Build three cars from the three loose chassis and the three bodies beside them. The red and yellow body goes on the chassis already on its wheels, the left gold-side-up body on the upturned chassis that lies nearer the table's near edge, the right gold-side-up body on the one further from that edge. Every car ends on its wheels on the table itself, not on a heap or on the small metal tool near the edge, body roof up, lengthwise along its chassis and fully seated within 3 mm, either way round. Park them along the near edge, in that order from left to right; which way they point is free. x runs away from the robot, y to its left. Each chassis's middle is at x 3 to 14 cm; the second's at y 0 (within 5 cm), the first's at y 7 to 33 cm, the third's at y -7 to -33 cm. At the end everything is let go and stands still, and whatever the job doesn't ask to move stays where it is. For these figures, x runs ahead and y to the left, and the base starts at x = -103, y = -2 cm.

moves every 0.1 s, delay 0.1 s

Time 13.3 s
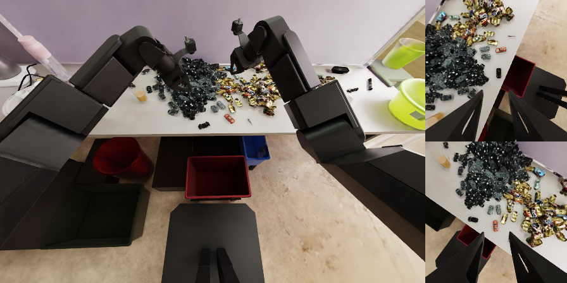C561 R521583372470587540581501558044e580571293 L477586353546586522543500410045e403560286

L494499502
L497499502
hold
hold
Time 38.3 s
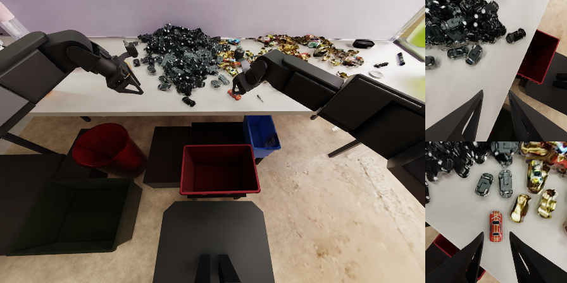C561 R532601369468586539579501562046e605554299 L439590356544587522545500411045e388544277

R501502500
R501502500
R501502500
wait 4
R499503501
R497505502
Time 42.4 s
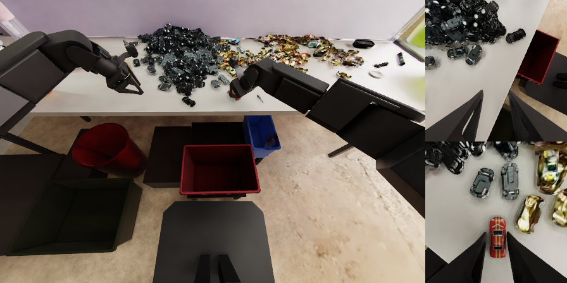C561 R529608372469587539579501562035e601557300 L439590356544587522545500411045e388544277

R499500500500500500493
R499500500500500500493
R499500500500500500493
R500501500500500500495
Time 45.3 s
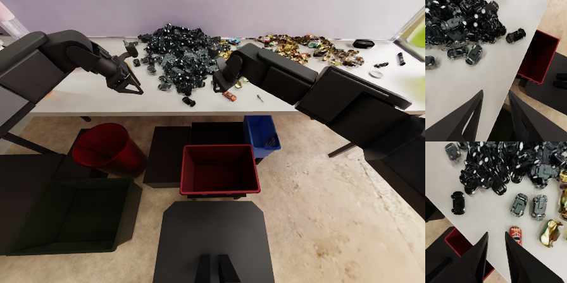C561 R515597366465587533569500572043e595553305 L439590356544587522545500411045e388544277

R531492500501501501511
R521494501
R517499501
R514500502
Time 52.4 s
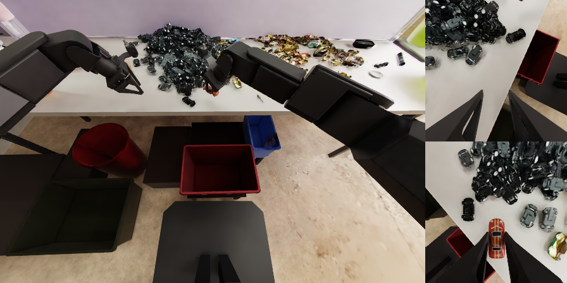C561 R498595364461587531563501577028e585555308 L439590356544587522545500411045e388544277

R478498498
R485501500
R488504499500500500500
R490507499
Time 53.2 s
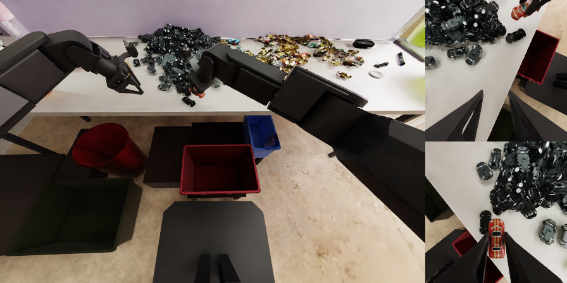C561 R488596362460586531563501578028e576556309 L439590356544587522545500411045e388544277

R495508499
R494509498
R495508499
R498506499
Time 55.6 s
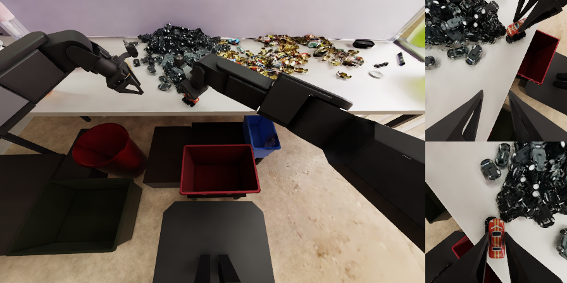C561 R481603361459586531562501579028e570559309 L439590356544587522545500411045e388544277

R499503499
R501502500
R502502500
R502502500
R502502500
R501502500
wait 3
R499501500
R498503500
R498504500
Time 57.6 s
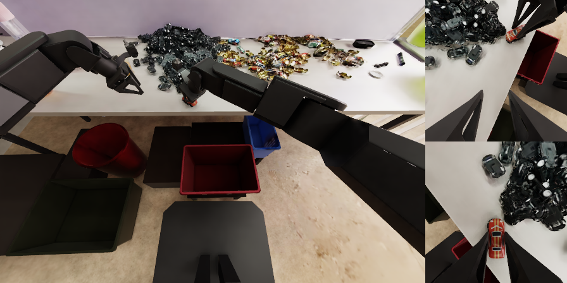C561 R480605361460586530562501579028e568560309 L439590356544587522545500411045e388544277

hold
hold
hold
hold
R500500500500499500517
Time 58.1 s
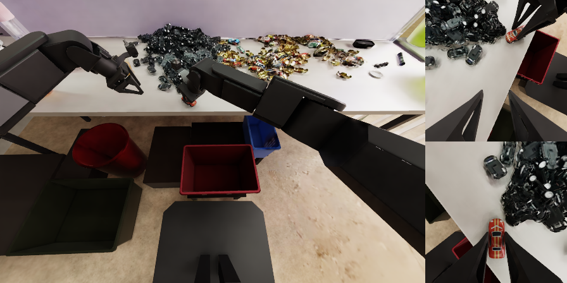C561 R479605360460586530562501579028e568560309 L439590356544587522545500411045e388544277

R500500500500499500517
R501500501500500500511
hold
hold
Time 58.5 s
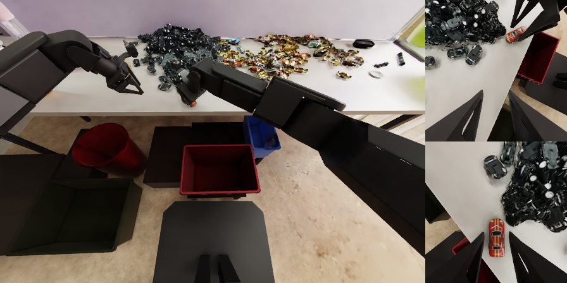C561 R479605360459586530561501579044e568560309 L439590356544587522545500411045e388544277

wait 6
R500499500
R500496500
R500489500
R499482500
R503474504501502502500
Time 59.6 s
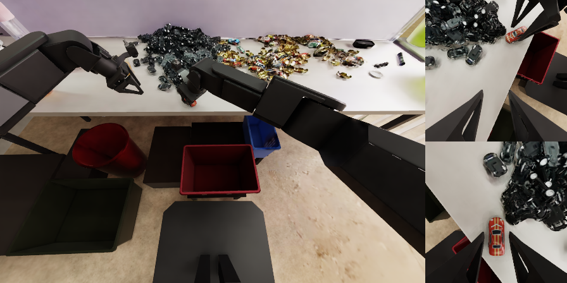C561 R480604360461587529561501579045e569559309 L439590356544587522545500411045e388544277

R509472506501504502500
R522477512501509502510
R530480517501514502510
R521487512501509501505
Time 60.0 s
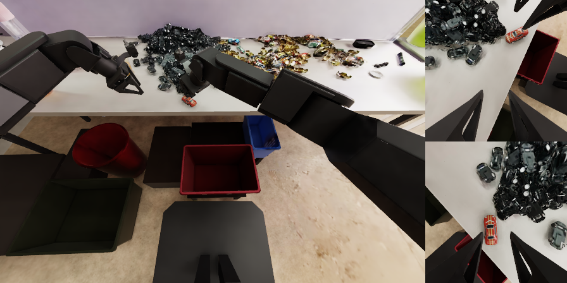C561 R487597363465587534571502570053e572557310 L439590356544587522545500411045e388544277

R519490511501508501500
R526490515501512501500
R528490515501511501500
R532493517501512500500
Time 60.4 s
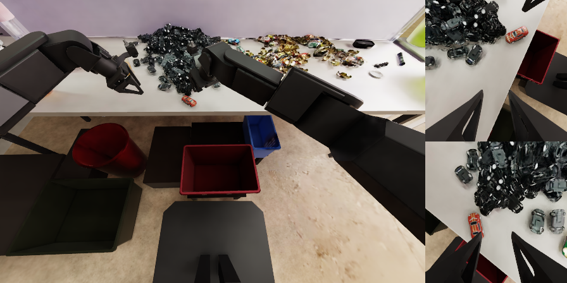C561 R496596368470587538580501560053e576557309 L439590356544587522545500411045e388544277

R532493517501514501500
R526493514501512501500
R524497514501510501500
R520500514501509501500
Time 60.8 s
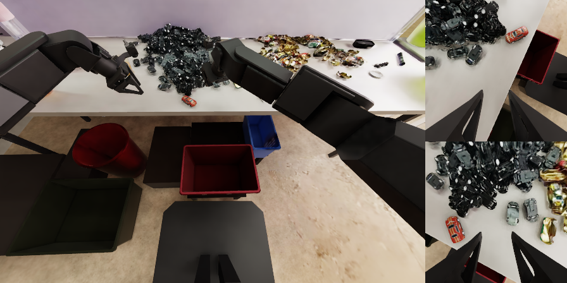C561 R506595373477587543589501546053e580557308 L439590356544587522545500411045e388544277

R518501513501508501500
R514506512500506500500
R510509510500504500500
R506510508500503501500
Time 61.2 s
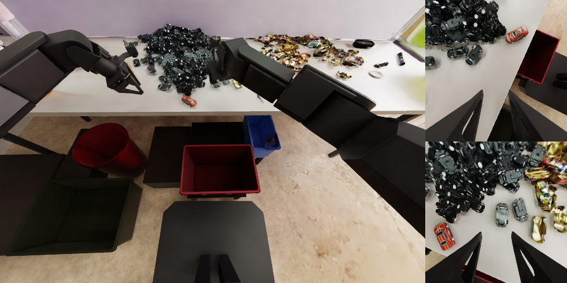C561 R510596377480587545592500540053e581557308 L439590356544587522545500411045e388544277

R504507504
R501506503
R499505504
R498507503
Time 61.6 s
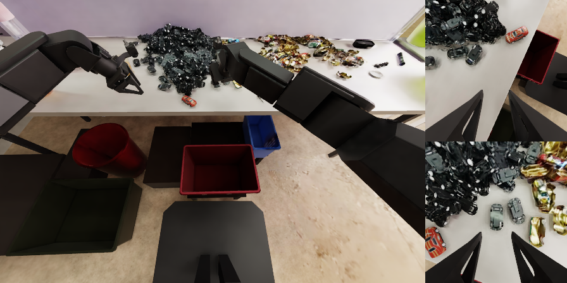C561 R513599380481587546592499538053e580558308 L439590356544587522545500411045e388544277

R496507502
R495507502
R496504501
R497502500
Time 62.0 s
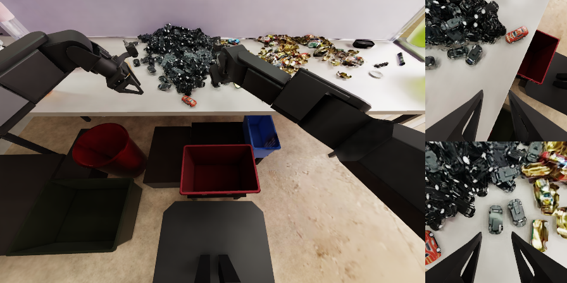C561 R512601381481587546592500538053e579558308 L439590356544587522545500411045e388544277

R497500499
R497500500
R497500499
R497500499
R497500499
R498500500
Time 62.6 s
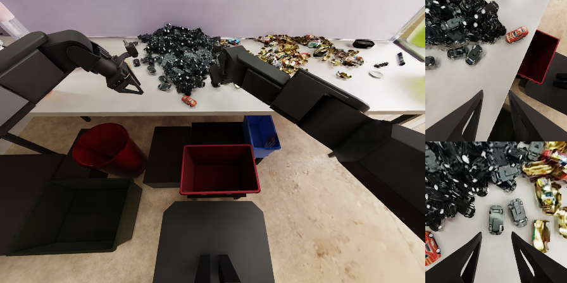C561 R512602381481587546593500538053e579559308 L439590356544587522545500411045e388544277

hold
hold
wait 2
R500502501
R500504502500501499500
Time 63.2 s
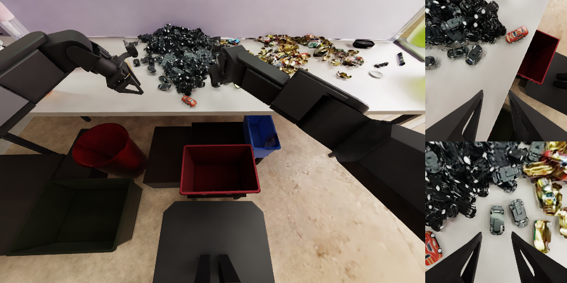C561 R511601381480586546592501538053e578559308 L439590356544587522545500411045e388544277

R500508503
R499510503
R501509502
R502509502
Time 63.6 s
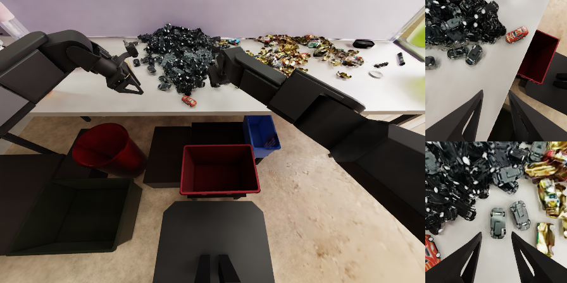C561 R511603382481587546593501537053e577559308 L439590356544587522545500411045e388544277

R501509502
R500509502
R499510501
R500510502
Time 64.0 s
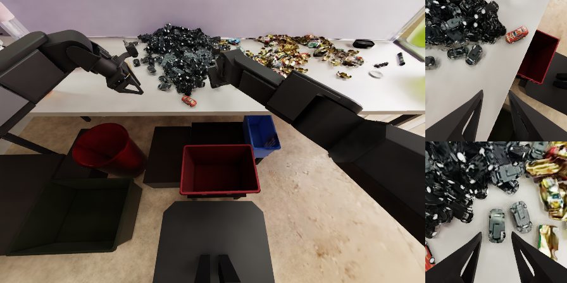C561 R511606383481586547593500537053e576560308 L439590356544587522545500411045e388544277

R500509501
R501507500
R501504499
R501504499
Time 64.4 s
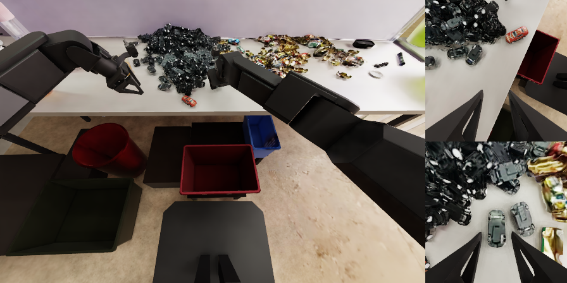C561 R511607384481587546593500537053e575560308 L439590356544587522545500411045e388544277

R500503499
R500503499
R501502499
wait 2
R500501500500500500495
R500501500500500500495
R501501500500500500493
R500501500500500500493
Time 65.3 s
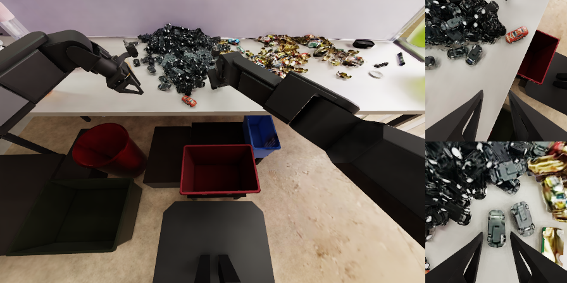C561 R511607384481587546593500537047e575560308 L439590356544587522545500411045e388544277

R501501500500500500493
R501501500500500500493
R501501500500500500493
R501501500500500500493
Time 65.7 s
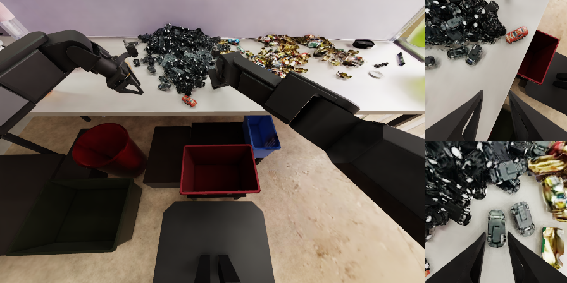C561 R511607384481587546593500537037e575560308 L439590356544587522545500411045e388544277

R500500500500500500493
R500500500500500500493
R500500500500500500493
R500500500500500500493
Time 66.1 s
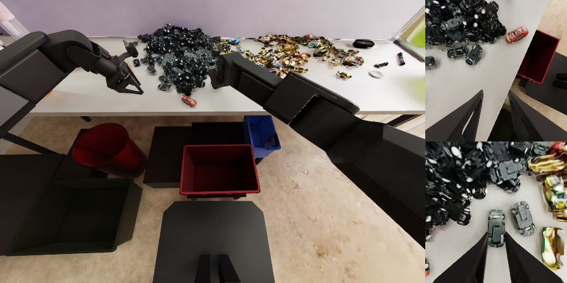C561 R511607384481587546593500537029e575560308 L439590356544587522545500411045e388544277

R500501501500500500495
R500501501500500500507
R501497500 L504500501498498496507
R501493501 L509499502495496493507
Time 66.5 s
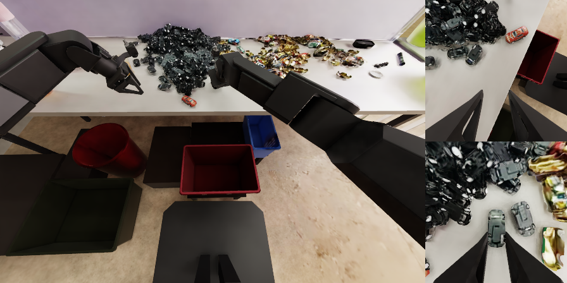C561 R511607384481587546593500537029e575560308 L440590356546586522546499411047e388544277

R499484500500500501500 L515500503493494490500
R499477499500500503500 L519501505492492487500
R499472499501501507500 L519503504491491486500
R501470499501503511500 L517505502490491486500
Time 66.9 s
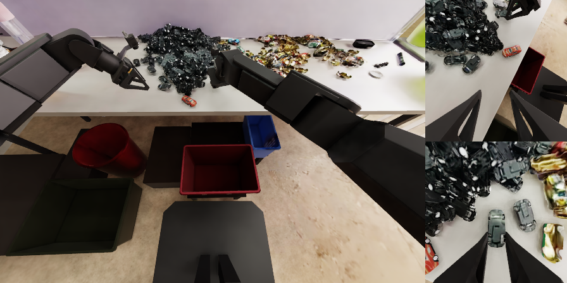C561 R510603382479587544593504536029e577560308 L447587358558579520553482417051e390546279

R500474495500504515500 L517506502490491487500
R498478492499505518500 L518504503491491486500
R498484488498505519500 L520503502491492485500
R499485488499505519500 L519504502490492486500
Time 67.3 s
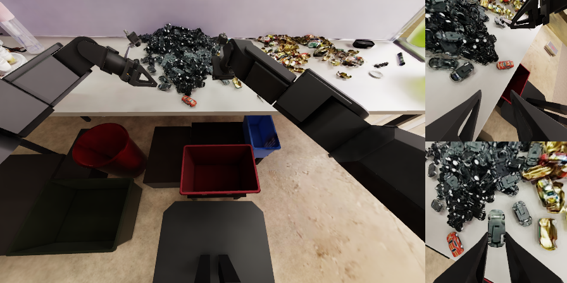C561 R509594379463581545592526529029e582563304 L454586359571568519557460428051e392550279

R500484490499505519500 L520503503491492486500
R500484491499505520500 L520502503492492486500
R500487492499505519500e503528480 L520502501491492486500
R501490492498505519500 L521502501491492485500
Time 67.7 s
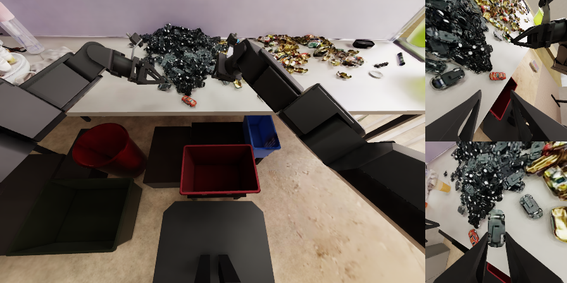C561 R508590375448572546585547523029e584571299 L460586361579558521557443441051e394554279

R499492493498506520500 L524499500492493485500
R495490492499505520500 L525499499492493485500
R494490491499504520500 L525499499492493485500e511523496
R496491492499505520500 L524500499492493486500e511523496
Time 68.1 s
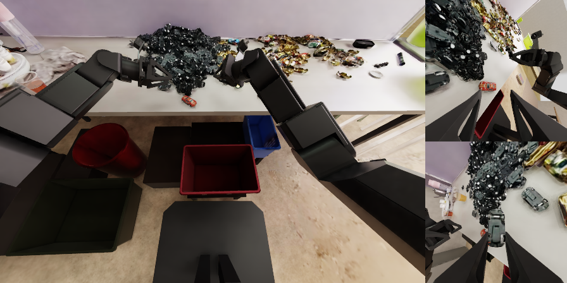C561 R509588372433556549569571513029e584583289 L468585364587542527550424458051e397560279

R497491493499505520500 L525498499492493484500
R497491492498505520500 L524497499492494485500
R498491493498505519500 L522498500492493485500
R498491493499505519500 L523498500492493485500
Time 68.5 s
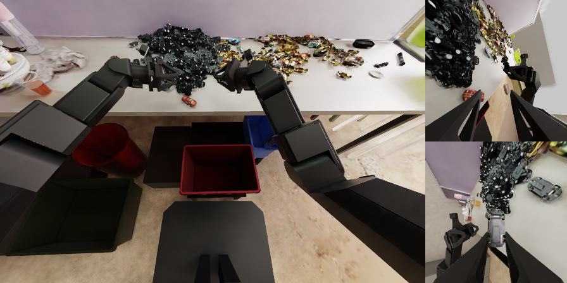C561 R508586369424538553549587506029e580592281 L475583365590526534536411473051e401568277

R498491493499506520500 L524499498492493485500
R498492493498506520500 L524498499492493485500e522532491
R498492493498505520500 L523498499492493485500e526536490
R500491493499505519500 L525497500492492484500
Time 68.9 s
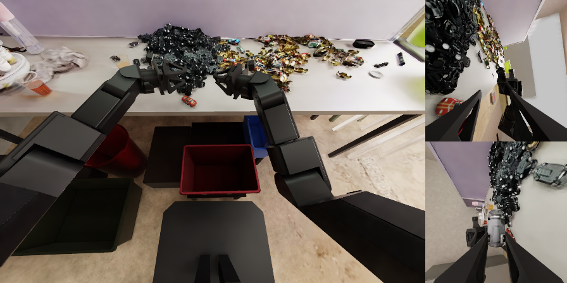C561 R507584366421519558524597501029e574599271 L483583367589513543520403488051e407576276

R501492494499506519500 L523497500493494486500
R500493493498506520500 L521495501495494488500
R500495496498504512500 L521498502495496491500e532527494
R501497499500501504500 L522500499497499494500e533526494
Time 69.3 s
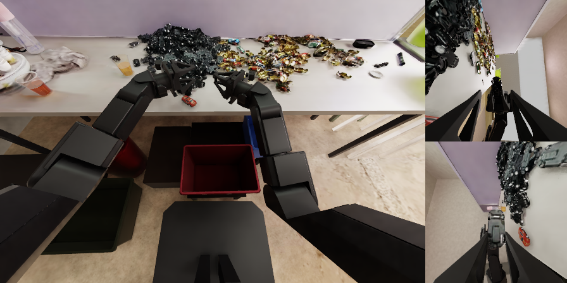C561 R506583363422503563501600497029e568604264 L491582369586505550507400498051e416584275

R503495502e509499503 L519497501498498493500
R503496502e511498504 L512500501499499497500
R503498502 L507501501
R500497501 L508502501e515509499
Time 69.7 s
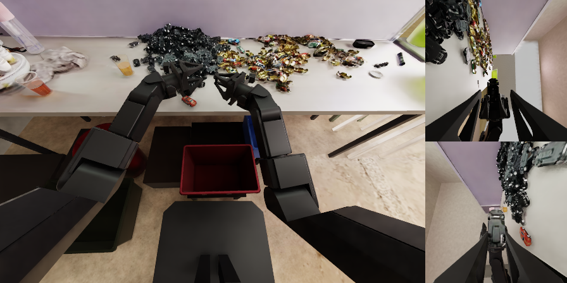C561 R508583364423502564500600497029e568604263 L496581369586501552501400500051e424590274

R499496501 L510502502e517509499
L510501502499500497500
Re509498503 L508505501
Re511498503 L503507502
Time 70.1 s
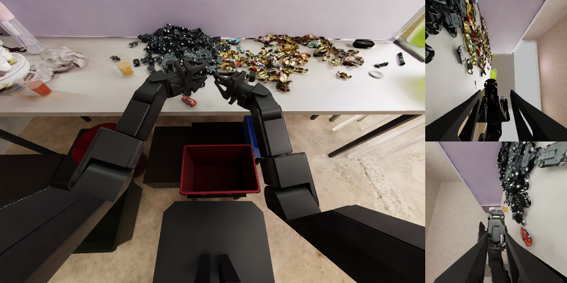C561 R507582364423500563498600497029e569604264 L500579370586499551500400499051e427591275

R502502500 L503507501
R502501500 L502506501
L502506501
L502506501
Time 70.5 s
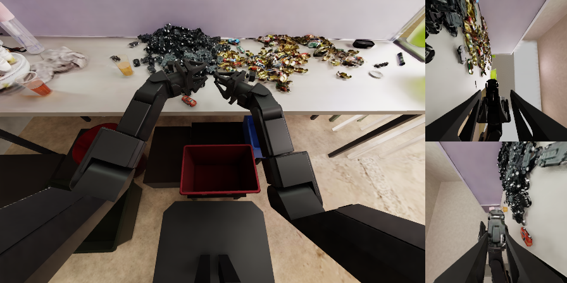C561 R507582364423501563500600498029e571604265 L500580370586500551500400499051e428591275

L502506501
L501504500
L500503500
hold
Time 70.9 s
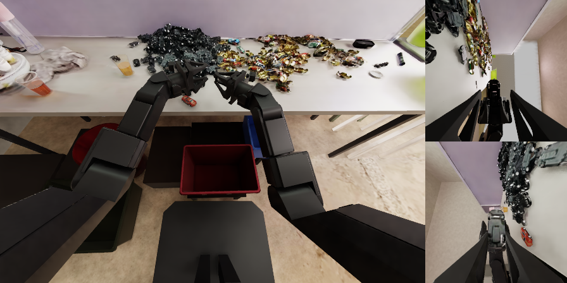C561 R508582364423501563500600498029e571604265 L501581370586500551500400500051e429592275

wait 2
L503502501
L506503502499499500500
L510504503
L512503503498500500500
L512502504
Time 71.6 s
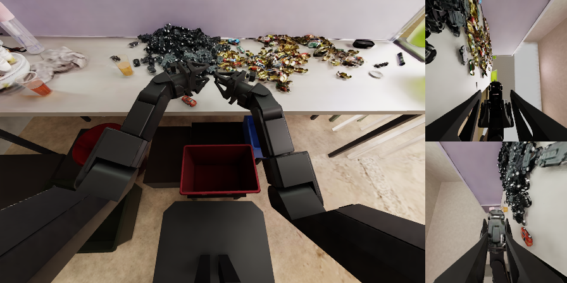C561 R508582364423501563500600498029e571604265 L503582371585501553500400502051e430592276

L512498504
L509497503
L508498503
L507500503
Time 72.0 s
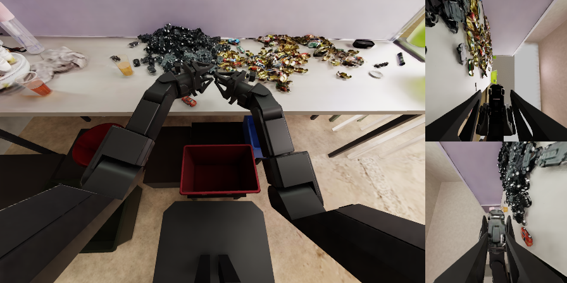C561 R508582364423501563500600498029e571604265 L506582372585501553500400503051e433592277

L508499503
L509498503
L509497503
L506497502500500500495e507502502
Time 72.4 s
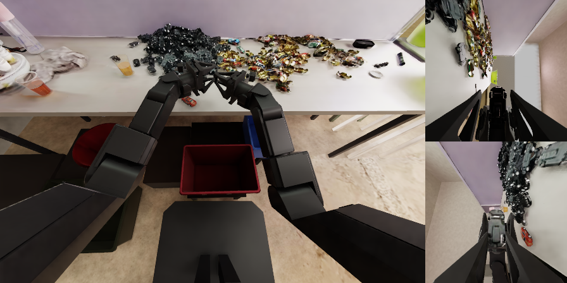C561 R508582364423501563500600498029e571604265 L508583373585502553500400503051e435592278

L503498501500500500495e505502501
L501497500501500499493
L497498501501500500493
L497499501500500500493
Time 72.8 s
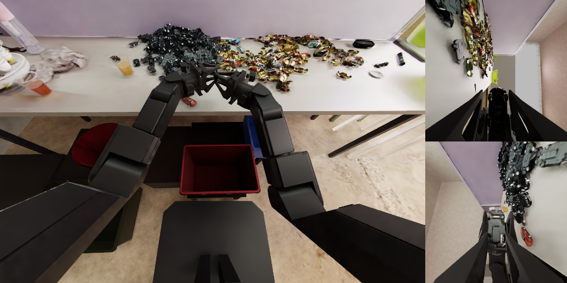C561 R508582364423501563500600498029e571604265 L511583373585502552501400503041e436592279

L497499501500500500493
L497499501500499500493
L497499501501499500493
L497499501500500500493
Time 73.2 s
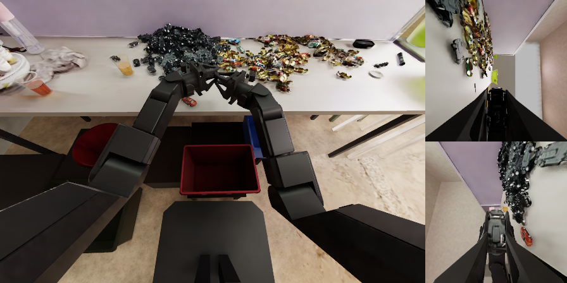C561 R507582364423501563500600498029e571604265 L511582373585502552500400502031e436592279

L497501501500500500493
L499500501500500500493
L499501500500500500495
L499500500500500500507
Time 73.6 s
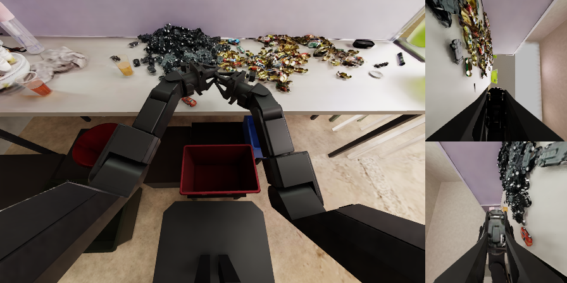C561 R507582364423501563500600498029e571604265 L511582373586502552500400503029e436592279

hold
hold
hold
hold
R500500501500501500520
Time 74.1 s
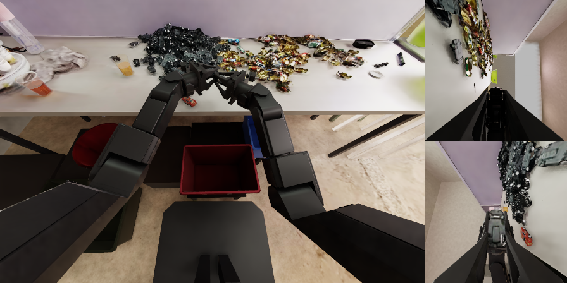C561 R507582364423501563500600498029e571604265 L511582373586502552500400503030e436592279

R500500501500501500520
R499501500500500500513
hold
R500502500
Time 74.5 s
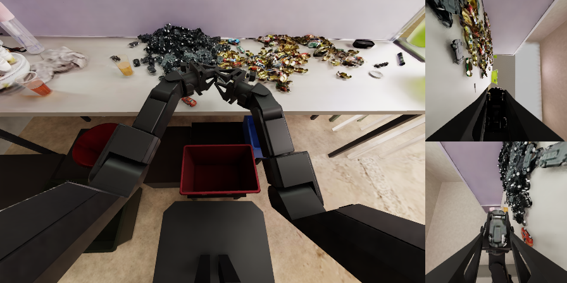C561 R508581364423501564500600498048e571604265 L511582373586502552500400503030e436592279

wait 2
R506501498
R512501497
R525500494
R538503493499501499500
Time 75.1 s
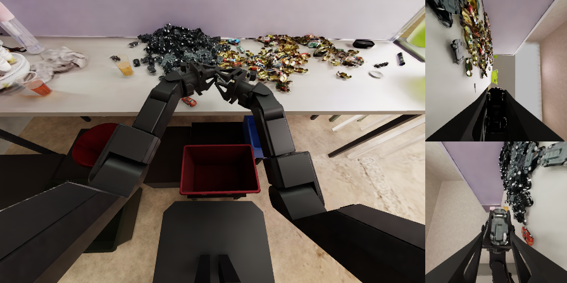C561 R510580363422500562499600499049e573603264 L511582373586502552500400503030e436592279

R532504496
R528501497501500496500 L500502500502501504500
R527500496501498493500 L501504499503503509500
R530502501501499487506 L501504499505505514500
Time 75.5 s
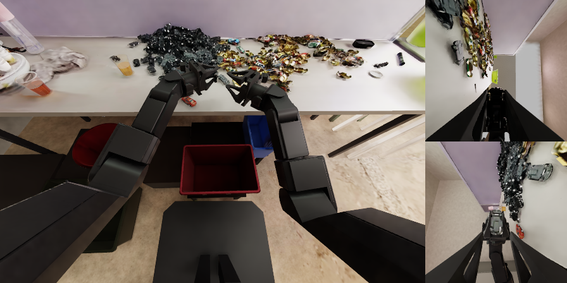C561 R521582361421505561505600498049e582602262 L510583374585505552505400501030e435590280

R527502505502498484506 L503504498506507517500
R517497507503496482500 L505504497506508518500
R510499507502496481500 L504504497506508518500
R509501506502496481500 L505503497507508518500
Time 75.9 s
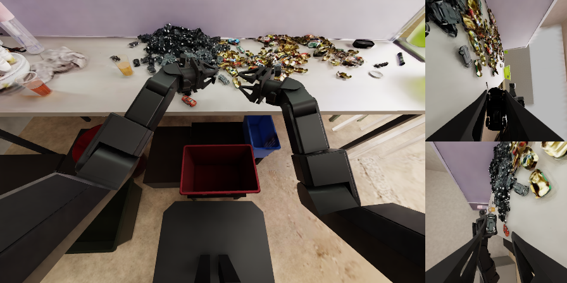C561 R530583363423523559528596499054e593596266 L510585373587522544529405492030e430584285

R509502505502495480500 L505504497507507518500
R511503506502495480500 L506503496507507518500
R512502507501496480500 L506502495507508517500
R512505507500496480500 L505502495506509517500
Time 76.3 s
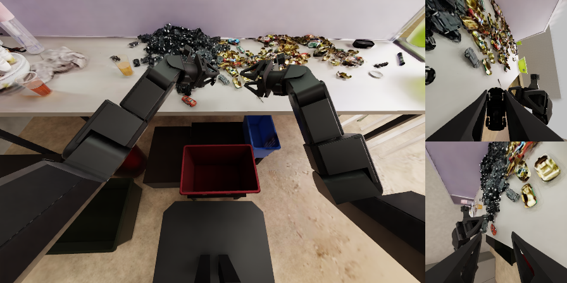C561 R534584365428543555553584504054e601587274 L510587373582540540551416480030e427577290

R512505508501495480500 L504503496506508518500
R514506509501496480500e511479516 L504503497507507518500e501486512
R514506508501497480500e509479515 L505503495507508517500e502487511
R512506507500497482500 L508505494506508516500
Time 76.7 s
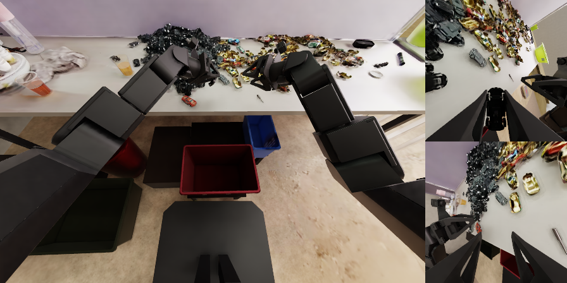C561 R538585368439560552574567510054e607578281 L510588372574557536568433468030e426570296

R514506507500496480500 L507506495507508518500
R516505509501497480500 L505506496507508518500
R515505509501497480500 L504508495506508518500
R514507507500496480500 L504510495506508518500
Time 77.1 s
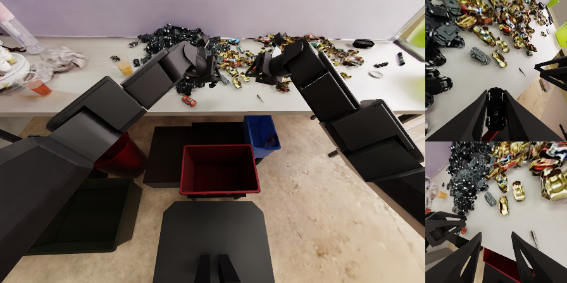C561 R543586370455574549589544515054e609568287 L511591372560572535578456456030e427564300

R515506508500496480500 L504510496506508517500
R516506508501497480500 L506510495506508517500
R517505508501497480500 L506510496506508518500
R516506507500497480500 L509511494505508516500
